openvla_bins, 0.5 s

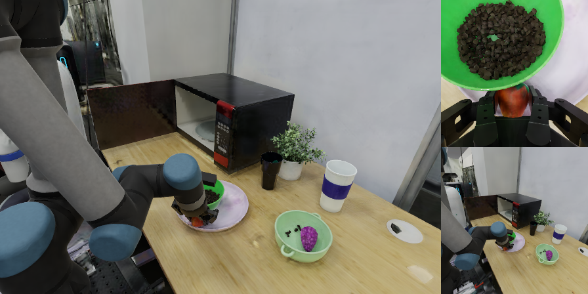R -68 218 756, 5 59 80, 96 19 -20, 38. Camera 589, 1 -87 -49

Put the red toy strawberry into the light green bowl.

130 100 81 128 131 129 0
